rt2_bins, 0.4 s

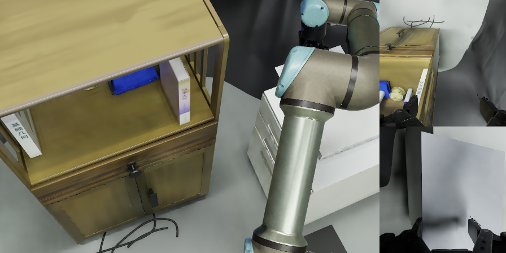R 649 -672 -91, -39 0 -92, -92 1 39, 68. L 375 356 435, 48 -2 -88, 1 100 -2, 88. Camera -12 37 1215, 41 -17 -89, -38 -93 0

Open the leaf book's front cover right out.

0 142 127 143 128 120 128 58 128 128 128 128 128 128 0
